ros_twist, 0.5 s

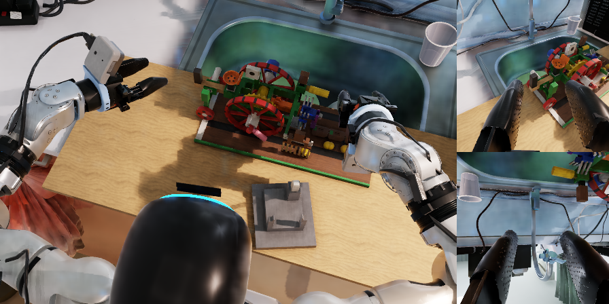R 393 -182 198, 84 7 -54, -7 100 1, 43. L 390 160 194, 71 -65 -28, -67 -74 5, 42. Camera -90 -50 860, 47 8 -88, 16 -99 0

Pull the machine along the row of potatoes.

right_twist: {linear: {x: -0.001, y: 0.000, z: -0.001}, angular: {x: 0.00, y: 0.00, z: 0.00}}
right_gripper: {position: 0.044}
left_twist: {linear: {x: 0.000, y: 0.000, z: 0.000}, angular: {x: 0.00, y: 0.00, z: 0.00}}
left_gripper: {position: 0.042}
